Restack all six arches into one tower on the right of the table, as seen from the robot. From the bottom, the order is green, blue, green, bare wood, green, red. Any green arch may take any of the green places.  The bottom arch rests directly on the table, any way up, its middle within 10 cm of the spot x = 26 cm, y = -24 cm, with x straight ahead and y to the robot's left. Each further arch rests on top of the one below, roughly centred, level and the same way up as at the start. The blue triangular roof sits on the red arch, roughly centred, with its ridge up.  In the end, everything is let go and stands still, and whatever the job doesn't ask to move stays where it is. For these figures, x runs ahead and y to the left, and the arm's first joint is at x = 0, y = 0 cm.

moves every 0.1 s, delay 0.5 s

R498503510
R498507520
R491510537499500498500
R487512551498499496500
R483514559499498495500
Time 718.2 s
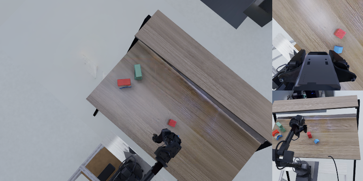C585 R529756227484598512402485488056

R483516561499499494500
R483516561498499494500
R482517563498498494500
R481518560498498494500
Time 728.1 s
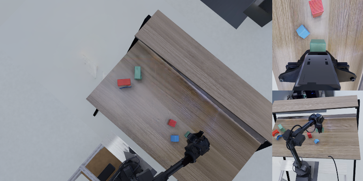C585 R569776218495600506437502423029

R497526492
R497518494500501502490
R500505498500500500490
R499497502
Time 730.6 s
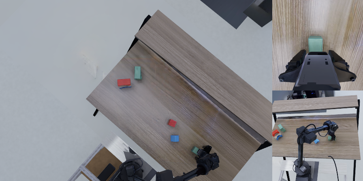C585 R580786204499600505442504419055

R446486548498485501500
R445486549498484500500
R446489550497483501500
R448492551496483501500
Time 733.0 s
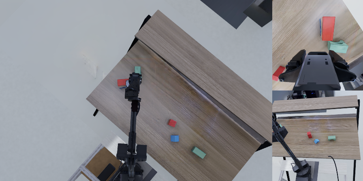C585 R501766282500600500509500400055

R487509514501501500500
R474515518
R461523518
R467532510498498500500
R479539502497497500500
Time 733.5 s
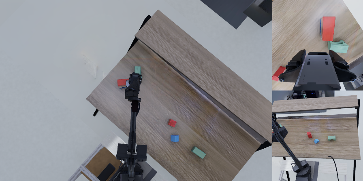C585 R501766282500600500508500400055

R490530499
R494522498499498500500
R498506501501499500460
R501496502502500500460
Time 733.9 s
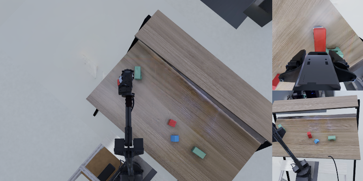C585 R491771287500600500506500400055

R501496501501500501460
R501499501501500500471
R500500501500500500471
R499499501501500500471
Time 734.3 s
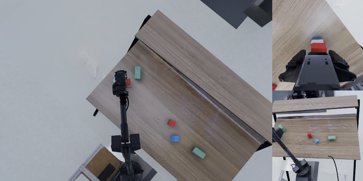C585 R486780287500600499509498400043

hold
hold
hold
hold
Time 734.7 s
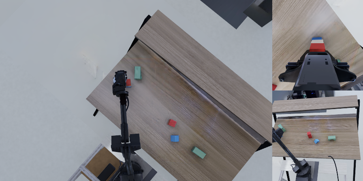C585 R486780287500600499509499400029

hold
R502482502502500500490
R502463503504500500490
R514468492503499500490
R526480479
R539503466497499500490
R545518461
R536537468497501501490
R525552476494501502490
R514549486495500501490
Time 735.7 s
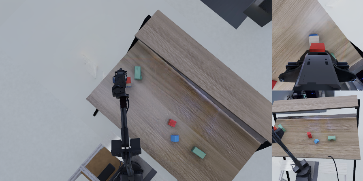C585 R489770285500600505510505401029

R507540492496500501490
R504526496
R505518497499501501490
R500506499500500500490
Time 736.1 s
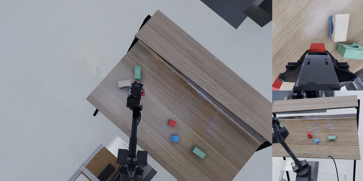C585 R504780274500600502509502400029

R496497501501499500490
R496497501
hold
hold
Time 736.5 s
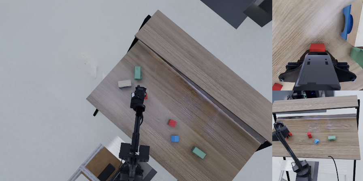C585 R506792271500600499508499400029

hold
R502506499499500501490
R504513497498501501490
R503511497498501500514
R500506498498500500514
R500504499499500500511
R500503499
R500503499
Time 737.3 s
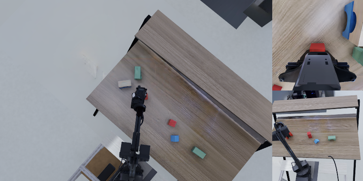C585 R507794271500600500508500400029

R500503500
R500503500
R502483504502500500514
R504463509506501499514
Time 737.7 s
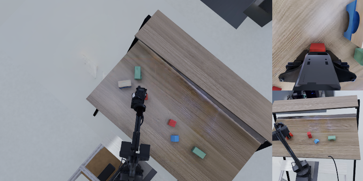C585 R507795271500600499508499400041

R500453508503499500509
R495446506500496501500
R491462510495495501500
R488476516492494501500
R486486517494495501500
R485495514495496501500
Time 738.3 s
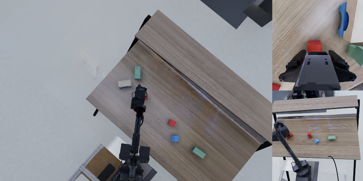C585 R507785274501600506508505400055

R487506506495496501500
R491515499495497500500
R496510495496499500500
R499499496499500500500
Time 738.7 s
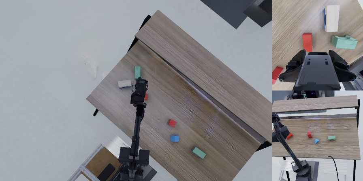C585 R506772281501600504511504401055

R499497497
R500499498
hold
R499501498
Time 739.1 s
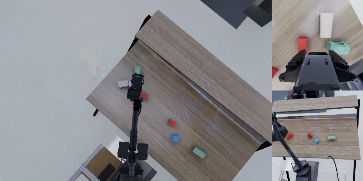C585 R503773283500600502514502401055

R499501498
R500500498
R499500498
R499500498
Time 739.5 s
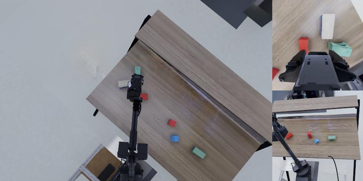C585 R502773282500600501514501401055

R499501498
R499500498
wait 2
R493505505500501500500
R486510511500502501500
R472515515
R460522516
R467531507497498500500
R479539498496498500500
R489531498
R493522498499499500500
R498507502502500500460
R502497504504501500460
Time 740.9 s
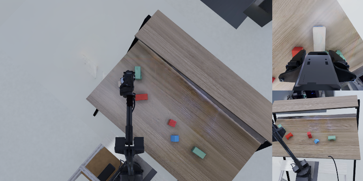C585 R490780287500600499515499401055

R501497504503501500460
R501500503502501500471
R500500502502501500471
R500500502502501500471
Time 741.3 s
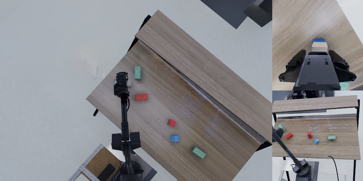C585 R487787286501600497516497401042

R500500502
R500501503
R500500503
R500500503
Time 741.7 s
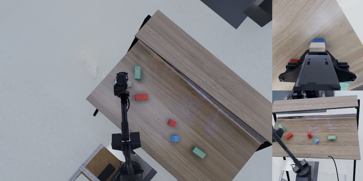C585 R487787286501600497516497401030

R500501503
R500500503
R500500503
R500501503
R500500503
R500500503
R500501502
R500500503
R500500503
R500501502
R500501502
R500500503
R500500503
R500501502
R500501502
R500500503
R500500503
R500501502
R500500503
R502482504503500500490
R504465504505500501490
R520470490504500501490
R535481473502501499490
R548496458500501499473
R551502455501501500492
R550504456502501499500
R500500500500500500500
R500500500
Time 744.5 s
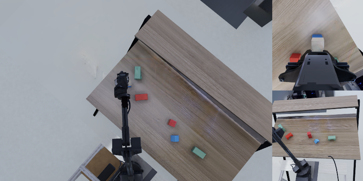C585 R492778282500600501516501401009

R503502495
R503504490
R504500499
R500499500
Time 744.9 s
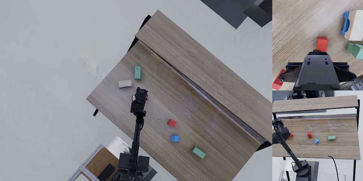C585 R509779269501600503513503401000

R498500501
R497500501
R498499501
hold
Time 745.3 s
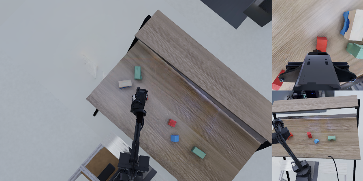C585 R507780268500600500517500401000

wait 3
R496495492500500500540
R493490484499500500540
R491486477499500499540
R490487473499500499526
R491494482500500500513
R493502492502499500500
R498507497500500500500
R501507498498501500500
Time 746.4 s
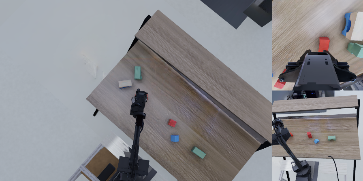C585 R506777264501600502516502401043

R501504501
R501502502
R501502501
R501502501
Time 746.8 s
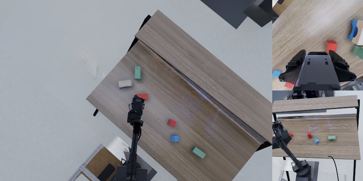C585 R503776258500600500517499402055

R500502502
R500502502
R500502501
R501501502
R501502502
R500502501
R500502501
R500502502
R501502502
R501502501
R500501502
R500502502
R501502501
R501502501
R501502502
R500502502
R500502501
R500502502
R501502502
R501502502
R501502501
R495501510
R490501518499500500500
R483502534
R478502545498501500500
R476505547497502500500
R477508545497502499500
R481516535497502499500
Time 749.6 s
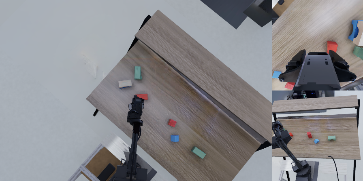C585 R503776260500600501516500401055

R483523527
R489531510497499500500
R493537498497499500500
R495528496498499500500
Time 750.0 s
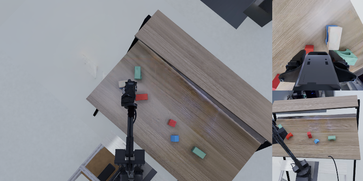C585 R494775281500600503513503401055

R495520499
R498506501501500500460
R501496503502500500460
R502497503502500500460
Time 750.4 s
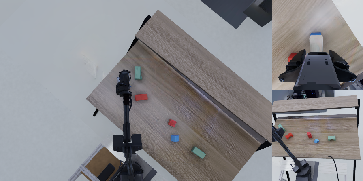C585 R490784287500600499514499401055

R501499502502500500471
R500501502501500500471
R500501502501500500471
hold
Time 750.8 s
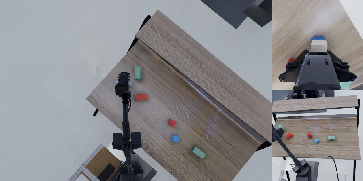C585 R489788286500600498514498401030

hold
R500500502
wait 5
R502482502503500500490
R503464503504500500490
R519469488503500500490
R534481471
R545495456
R552501454500501499490
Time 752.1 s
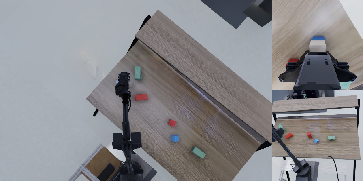C585 R489788286500600499514499401030

R552502454
R549504454
R545509459500501499490
R541514463
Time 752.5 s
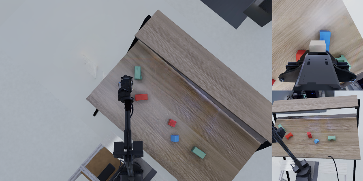C585 R498780278500600501517501401030

R528526474498501501490
R517537481495502502490
R508529491496501501490
R503522493497501501490
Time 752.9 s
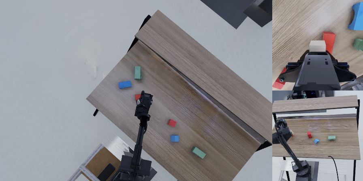C585 R516783260501600501517501401030

R502506499
R500497501501499499490
R500497500
hold
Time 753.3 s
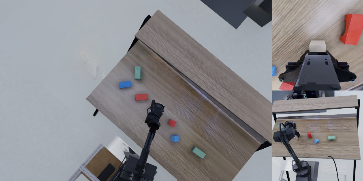C585 R524793253499600499515499401030

hold
hold
R501506498499500500490
R501512496498500501490
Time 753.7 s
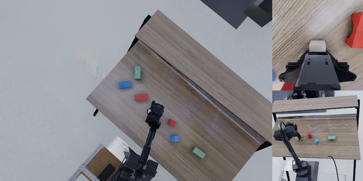C585 R524794253500600499515499401030

R501509497499500500514
R501505498499500500513
R501503499499500500511
R501503499
R501502499
R501502499
R501502499
R503484504502500499515
